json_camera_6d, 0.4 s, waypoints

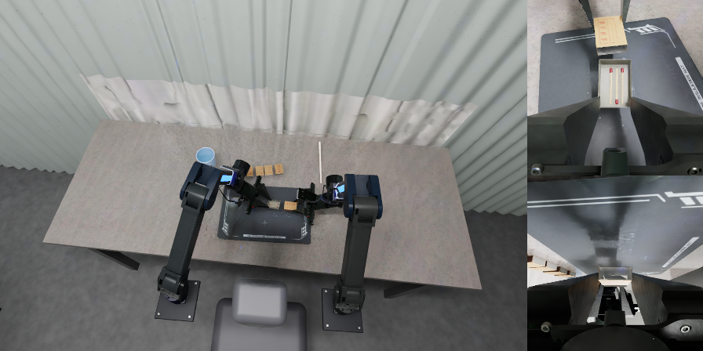R 128 125 1177, -78 21 59, -13 87 -48, 36. L 19 112 1196, 74 49 46, -27 84 -47, 32. Camera 1161, 0 -48 -88
{"right": {"position": [0.128, 0.125, 1.177], "rotation": [0.611, 0.449, 0.652, -0.130, 0.869, -0.477], "gripper": 0.036}, "left": {"position": [0.019, 0.112, 1.196], "rotation": [0.614, -0.225, -0.757, -0.266, 0.844, -0.466], "gripper": 0.032}}

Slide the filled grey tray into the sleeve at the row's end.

{"right": {"position": [0.128, 0.125, 1.177], "rotation": [0.611, 0.449, 0.652, -0.130, 0.869, -0.477], "gripper": 0.026}, "left": {"position": [0.028, 0.114, 1.193], "rotation": [0.592, -0.227, -0.774, -0.275, 0.845, -0.458], "gripper": 0.029}}
